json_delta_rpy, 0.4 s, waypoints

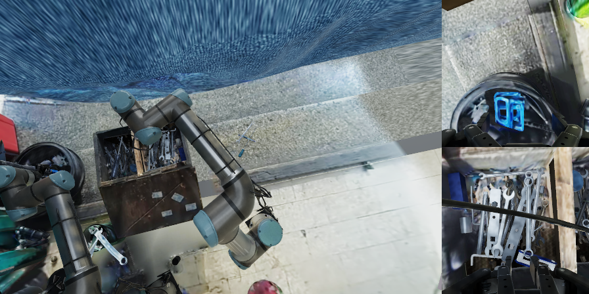R 668 -85 335, 0 0 -100, 39 92 0, 30. L 729 439 268, 13 16 -98, -78 63 0, 87. Camera 220 -188 1347, 21 -12 -97, -53 -85 -1

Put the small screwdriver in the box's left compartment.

{"right": {"position": {"x": -75.8, "y": -164.4, "z": 18.6}, "rotation": {"roll": 0.0, "pitch": 0.0, "yaw": 15.3}, "grip": 0.35}, "left": {"position": {"x": 0.0, "y": 0.1, "z": 0.1}}}
